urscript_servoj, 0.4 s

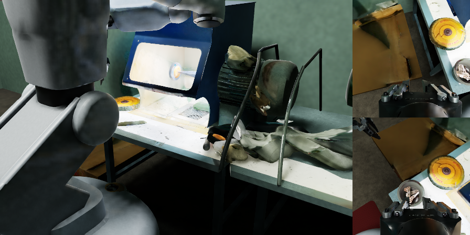R joints 13 84 -72 114 121 -27 68, 284 205 154, 27 39 -88, 82 -57 0, 28. L joints 21 20 45 -123 -88 29 -3, 302 427 153, 36 -9 -93, -26 -97 0, 28. Camera -551 -756 516, 76 54 -38, 58 -82 0
servoj([0.2215, 1.4662, -1.2577, 1.9861, 2.1175, -0.4731, 1.1864]) # right
rq_move(187) # right
servoj([0.3641, 0.3518, 0.7886, -2.1501, -1.5287, 0.5055, -0.0550]) # left
rq_move(186) # left

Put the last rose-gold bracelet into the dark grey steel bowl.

halt
